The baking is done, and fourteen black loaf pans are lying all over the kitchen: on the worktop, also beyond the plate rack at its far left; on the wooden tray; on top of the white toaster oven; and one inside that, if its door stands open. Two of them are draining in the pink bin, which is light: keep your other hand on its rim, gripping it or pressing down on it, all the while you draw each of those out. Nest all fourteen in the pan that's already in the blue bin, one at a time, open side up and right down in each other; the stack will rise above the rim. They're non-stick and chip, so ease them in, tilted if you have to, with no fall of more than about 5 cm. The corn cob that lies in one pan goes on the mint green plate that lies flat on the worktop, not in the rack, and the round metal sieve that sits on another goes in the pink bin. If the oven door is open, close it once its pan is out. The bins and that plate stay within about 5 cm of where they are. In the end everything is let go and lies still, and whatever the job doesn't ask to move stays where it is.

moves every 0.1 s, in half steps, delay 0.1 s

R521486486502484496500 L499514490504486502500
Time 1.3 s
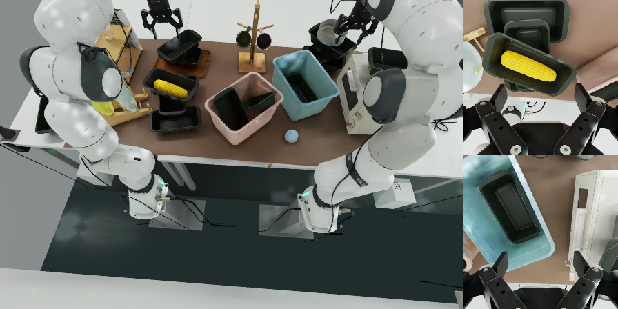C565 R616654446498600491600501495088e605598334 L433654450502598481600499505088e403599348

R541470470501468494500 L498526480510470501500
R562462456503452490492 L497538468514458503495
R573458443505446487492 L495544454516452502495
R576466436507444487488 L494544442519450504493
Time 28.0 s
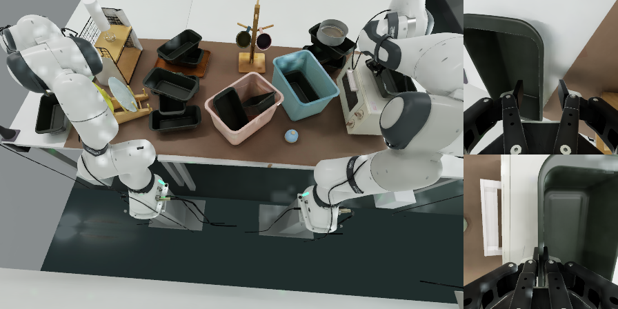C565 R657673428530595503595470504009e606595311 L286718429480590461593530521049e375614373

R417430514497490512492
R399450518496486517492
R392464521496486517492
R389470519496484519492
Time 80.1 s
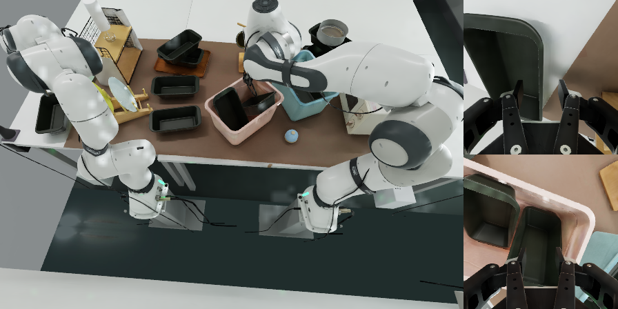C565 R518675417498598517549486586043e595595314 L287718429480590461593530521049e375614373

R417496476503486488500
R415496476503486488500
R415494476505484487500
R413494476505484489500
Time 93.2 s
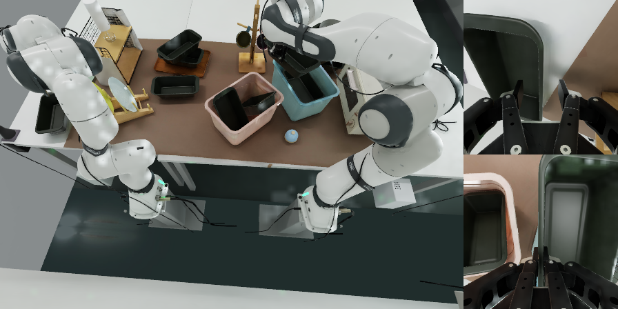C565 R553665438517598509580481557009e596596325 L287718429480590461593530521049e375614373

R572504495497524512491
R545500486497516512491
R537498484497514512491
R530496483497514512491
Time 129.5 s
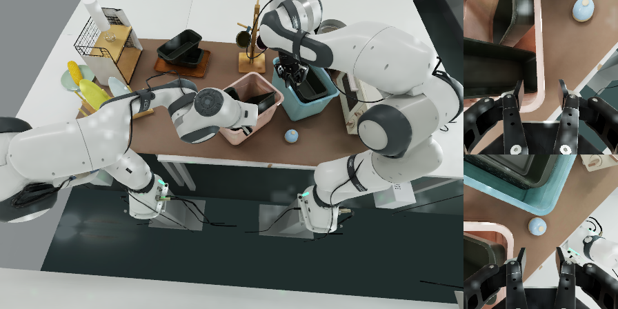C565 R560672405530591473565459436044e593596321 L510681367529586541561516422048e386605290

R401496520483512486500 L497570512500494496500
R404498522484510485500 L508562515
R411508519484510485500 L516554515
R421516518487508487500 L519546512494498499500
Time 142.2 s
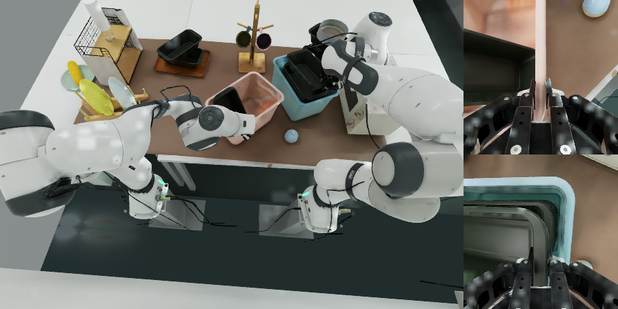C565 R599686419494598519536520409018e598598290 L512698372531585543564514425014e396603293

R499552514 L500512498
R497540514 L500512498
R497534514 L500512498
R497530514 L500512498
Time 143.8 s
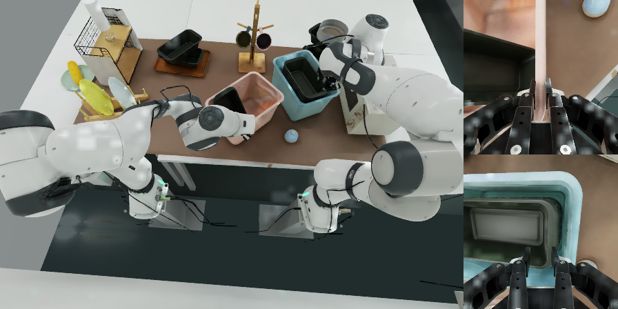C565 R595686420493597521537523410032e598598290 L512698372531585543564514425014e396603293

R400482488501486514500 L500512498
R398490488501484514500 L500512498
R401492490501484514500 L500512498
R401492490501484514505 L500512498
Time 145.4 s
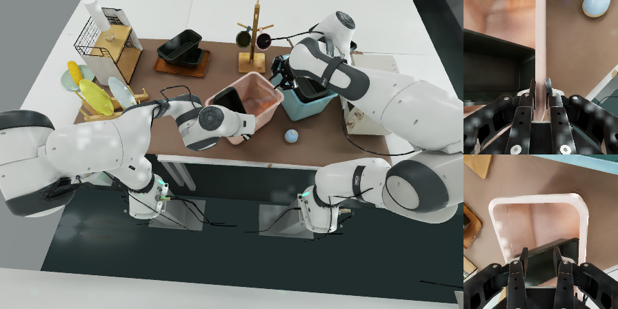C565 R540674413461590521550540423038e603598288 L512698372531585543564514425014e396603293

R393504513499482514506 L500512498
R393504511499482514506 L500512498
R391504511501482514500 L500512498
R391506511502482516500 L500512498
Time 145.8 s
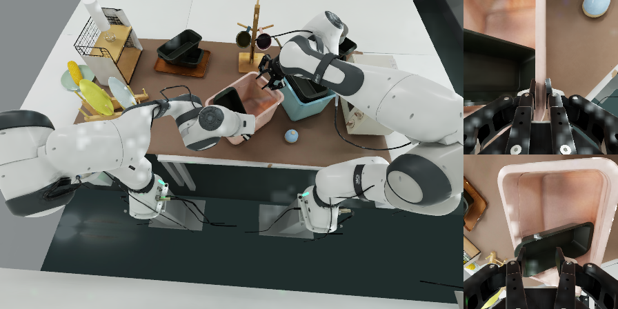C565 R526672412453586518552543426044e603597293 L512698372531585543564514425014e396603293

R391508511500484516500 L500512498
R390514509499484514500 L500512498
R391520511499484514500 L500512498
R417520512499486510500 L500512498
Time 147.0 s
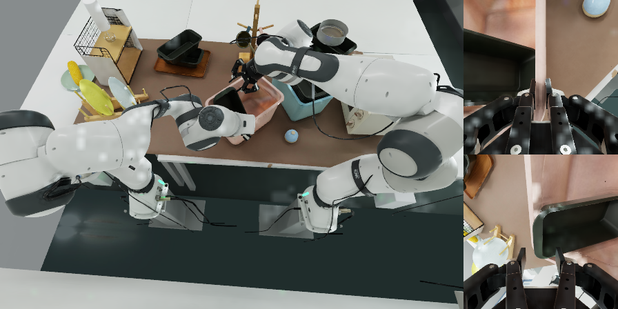C565 R500677410440580510555550433044e599595308 L512698372531585543564514425014e396603293

R469536511 L500512498
R469536511 L500512498
R469536511 L500512498
R471536511 L500512498
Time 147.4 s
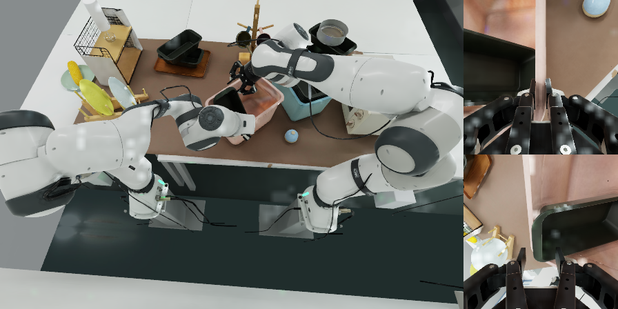C565 R498680411440580510555550433044e598595310 L512698372531585543564514425014e396603293

R473530511 L500512498
R477526510 L500512498
R479520510 L500512498
R479518508 L500512498
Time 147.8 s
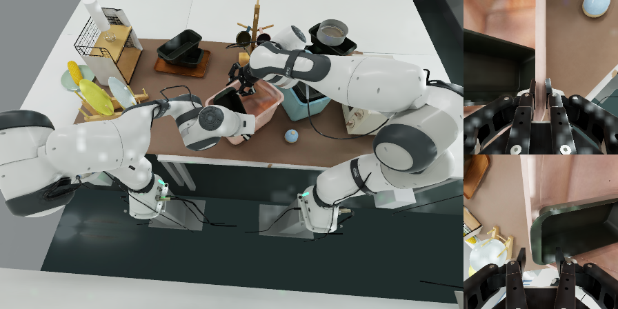C565 R497682411440580510555549433044e597595311 L512698372531585543564514425014e396603293

R479518508 L500512498
R479518508 L500512498
R481518508 L500512498
R487512507 L500512498
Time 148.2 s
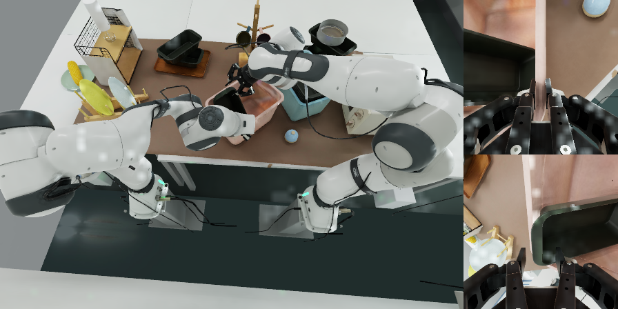C565 R496683411440579510555550433044e597595312 L512698372531585543564514425014e396603293

R495506507 L500512498
R500500504 L500512498
R504494502 L500512498
R504494498 L500512498
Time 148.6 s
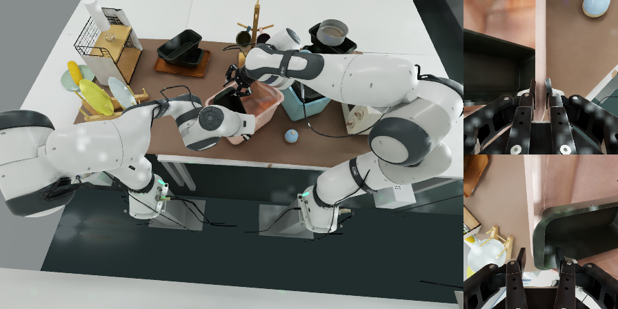C565 R494684413440579510556550434044e596595315 L512698372531585543564514425014e396603293

R504496496 L500512498
R503496494 L500512498
R504498496 L500512498
R506498495 L500512498
R506498495 L500512498
R506498495 L500512498
R506498495 L500512498
R504498496 L500512498
R504498496 L500512498
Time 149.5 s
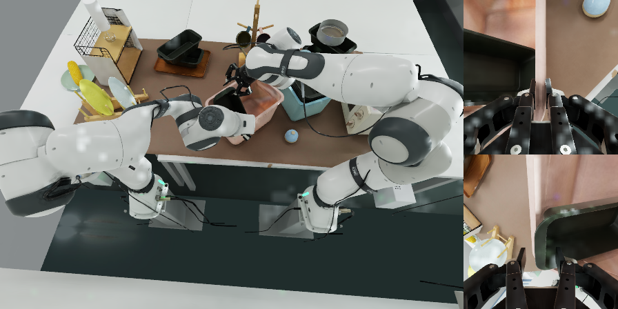C565 R494684413440579510556551434044e596595315 L512698372531585543564514425014e396603293

R503500494 L500512498
R503502494 L500512498
R503504494 L500512498
R504504496 L500512498
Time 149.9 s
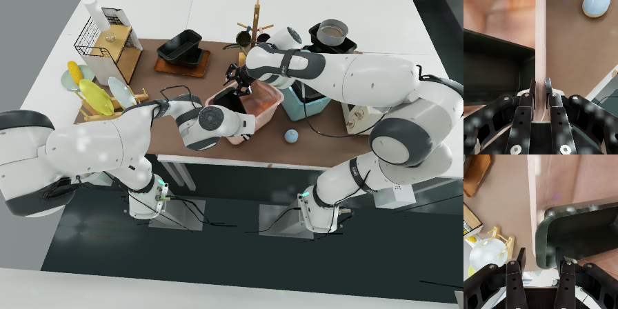C565 R494684412440579510556551434044e596595314 L512698372531585543564514425014e396603293

R504502498 L500512498
L500512498
L500512498
L500512498
L500512498
R488514503500500502500 L500512498
R476528504502500504500 L500512498
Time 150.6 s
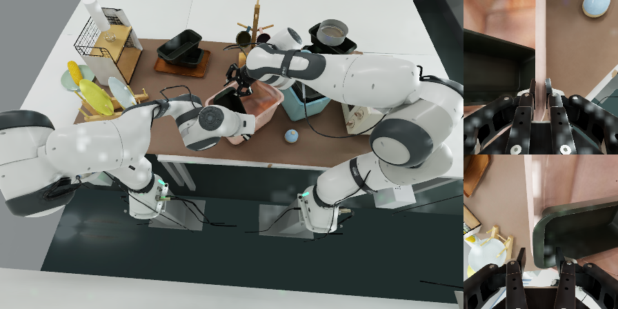C565 R494684412440579510556550434044e596595314 L512698372531585543564514425014e396603293

R467542507 L500512498
R457552512 L500512498
R452556519 L500512498
R450558521 L500512498
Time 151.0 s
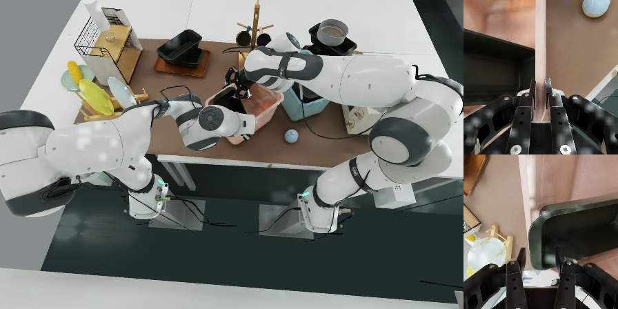C565 R492687411438578509555551434044e595595316 L512698372531585543564514425014e396603293

R456544522 L500512498
R464528522 L500512498
R470518519 L500512498
R474512519 L500512498
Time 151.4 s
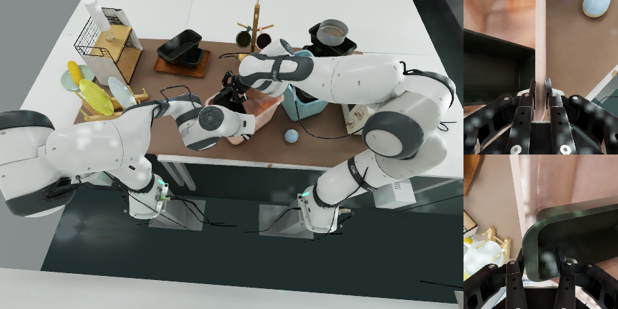C565 R490692411439579510555551433044e593596320 L512698372531585543564514425014e396603293

R474510519504498502460 L500512498
R474510519504498502460 L500512498
R476510516504498502460 L500512498
R482522506500496500475 L500512498
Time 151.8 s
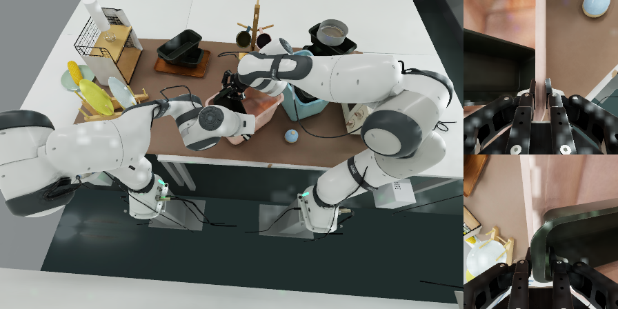C565 R488691413438578511554553434019e592596321 L512698372531585543564514425014e396603293

R486526501500496500481 L500512498
R486524501500496498481 L500512498
R488502501500498498481 L500512498
R490478501 L500512498
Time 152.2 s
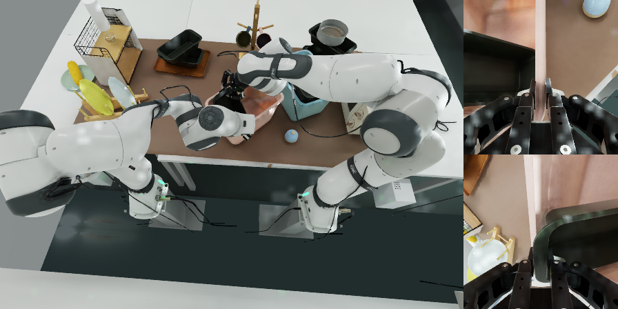C565 R488691413437577511554553435019e592596321 L512698372531585543564514425014e396603293

R490454503 L500512498
R488432505 L500512498
R483408514498500496490 L500512496
R482392526 L502512496
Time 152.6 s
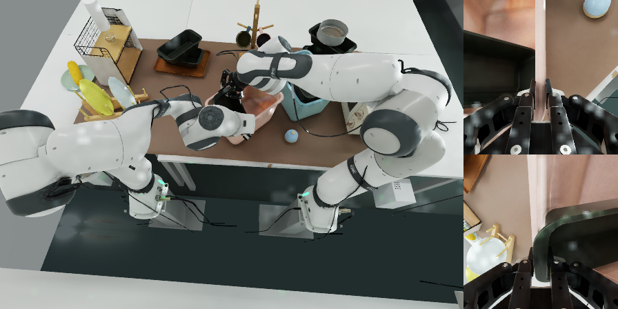C565 R486689413438578510556553436020e592596321 L512698373531585543565514425014e396603293

R478382540498504496490 L501512494
R473378553498504496490 L501512492
R468380563498506496490 L503512488
R468396563493504493490 L501510490
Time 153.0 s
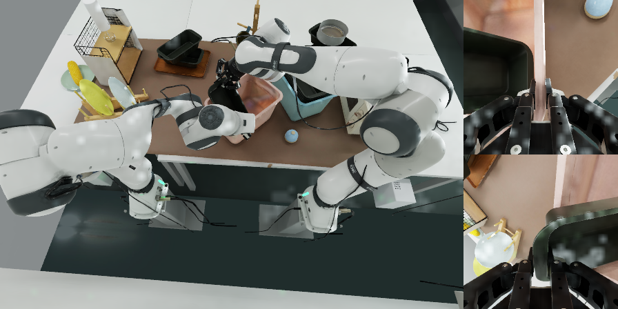C565 R482676416438578508557552436020e592596322 L512698373531585543565514425014e397603293

R468412567491504489490 L499510490
R467420570488504485490 L499510490
R465422574484506481490 L499510490
R465420576482506480490 L499510490
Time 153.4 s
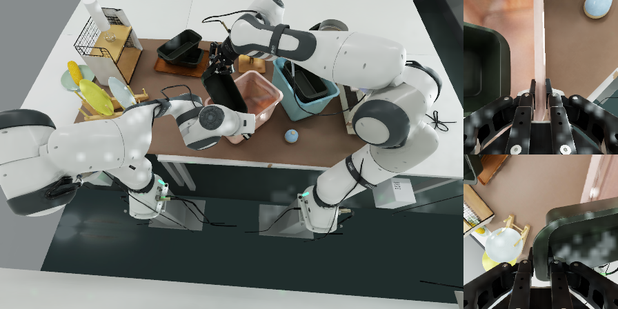C565 R476664422440580504559547434020e589598328 L512699373531585543564515425014e397603293

R474416579480508478490 L499510490
R480412582480508478490 L499510490
R514424581482512480490 L499510490
R544436580486514479490 L499510490
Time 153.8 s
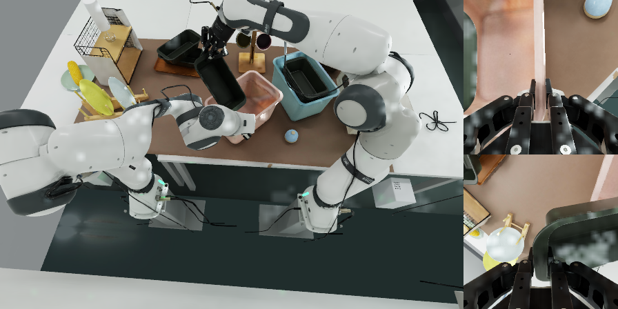C565 R471654428447585494563535430020e584603341 L512699373531585543564515425014e397603293

R576460573490516481490 L499510490
R597474565494518482490 L499510490
R610482555496518484490 L499510490
R617488547496518484490 L499510492
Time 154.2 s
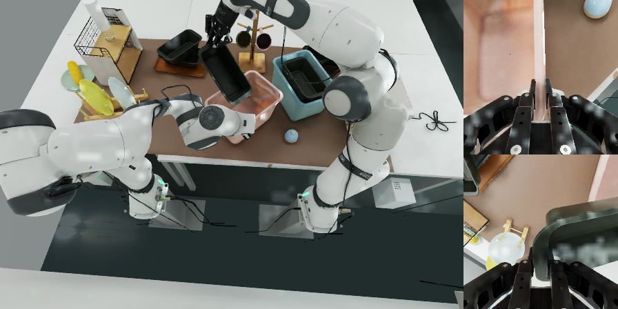C565 R477651437451586490562527426020e582607350 L512699373531585543564515425014e397603293

R618488539496516484490 L499510492
R622488534497516486490 L499510492
R624486530497514486490 L499510492
R625486526497514486490 L499510492
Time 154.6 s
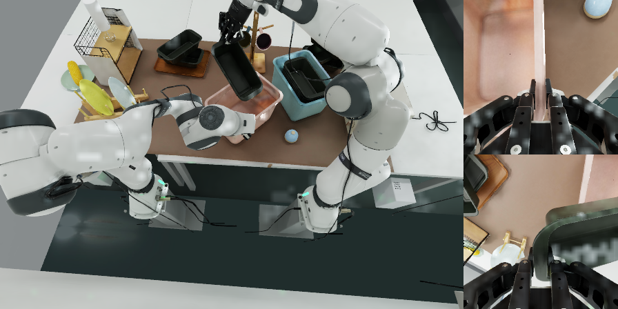C565 R492652444454588489558521422020e585607351 L512699373531585543564515425014e397603293

R625488522495514486490 L499510492
R625490520495514488490 L499510492
R625492520495514488490 L499510492
R624492518495512488490 L499510492
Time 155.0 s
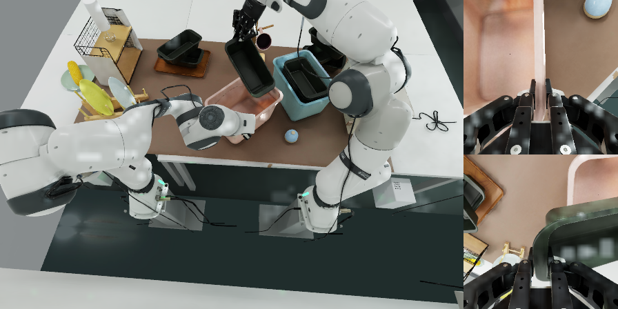C565 R504654449456589489556517419020e588607352 L512699373531585543564515425014e397603293

R624492516493512491490 L499510492
R622490514493514491490 L499510492
R622490514493514491490 L499510492
R620490514493514491490 L499510492
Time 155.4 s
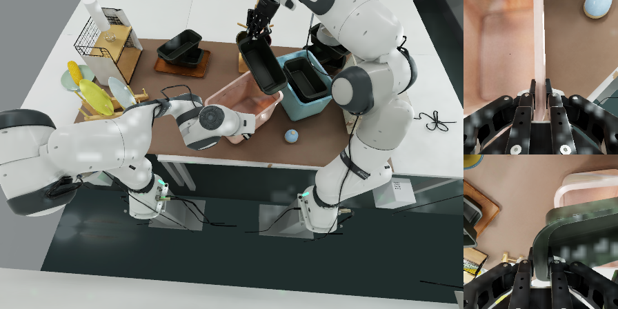C565 R520656454459590487553512416020e591607353 L512699373531585543564515425014e397603293

R618490514493514491490 L499510492
R616490515493514491490 L499510492
R616492517491512493490 L499510492
R616492519491512493490 L499510492
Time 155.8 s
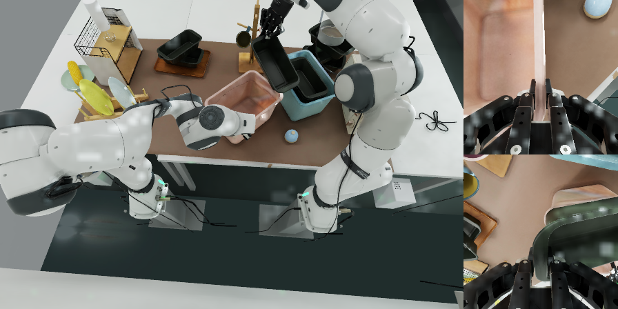C565 R532658457460591486550509414019e594607354 L512699373531585543564515425014e397603293

R615492523491512493490 L499510492
R613492527491514493490 L499510492
R611490529491514493490 L499510492
R612490531491514491490 L499510492
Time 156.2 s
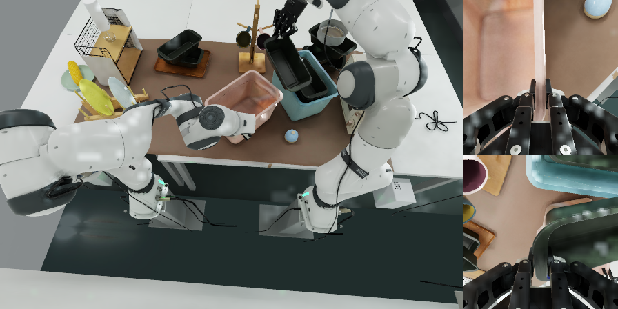C565 R548660461461591484546504411019e597608357 L512699373531585543564515425014e397603293

R612490531491512491490 L499510492
R614490531491512491490 L499510492
R609490529491512491490 L499510492
R601490526491512491490 L499510492
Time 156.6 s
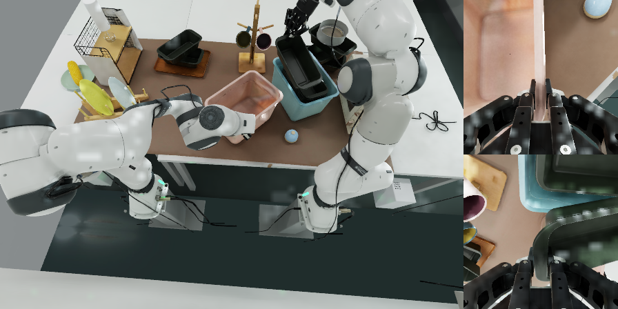C565 R559662464461590482543501410019e599611361 L512699373531585543564515425014e397603293

R589488521493510491490 L499510492
R568484515495508492490 L499510492
R561482510495508492490 L499510492
R557480508495508492490 L499510492
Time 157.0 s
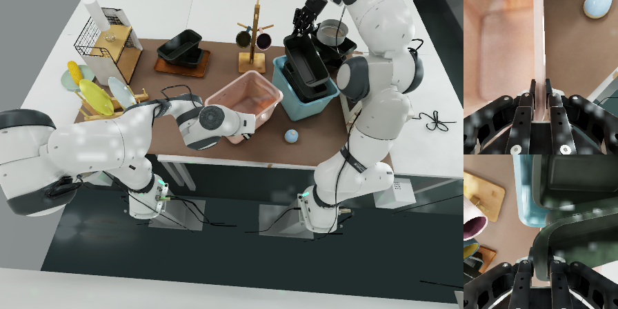C565 R568663468461590480541498409019e602615365 L512699373531585543564515425014e397603293

R559480506497508490490 L499510492
R557480504497508490490 L499510492
R557480504497508490490 L499510492
R557480502495508490490 L499510492
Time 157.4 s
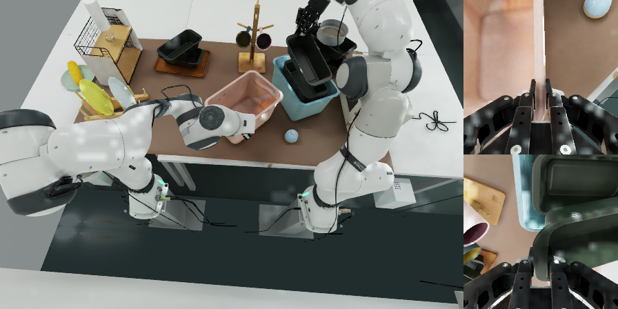C565 R571664469461590480540497408019e603617368 L512699373531585543564515425014e397603293

R557482502495508490490 L499510492
R557482502497508490490 L499510492
R550482501497508492490 L499510492
R544480498497508492490 L499510492
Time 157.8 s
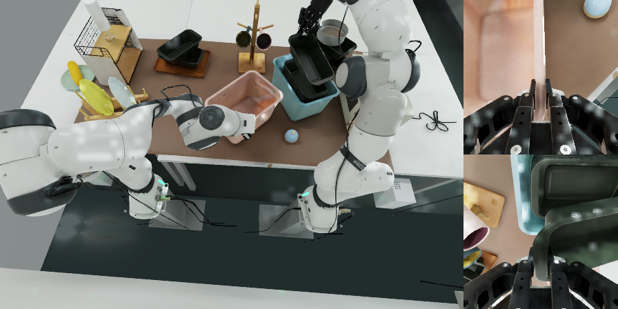C565 R573664470461590479539496408019e603618369 L512699373531585543564515425014e397603293

R540478496497506492490 L499510492
R536478494497506492490 L499510492
R536478494497506492490 L499510492
R536478494499506492490 L499510492
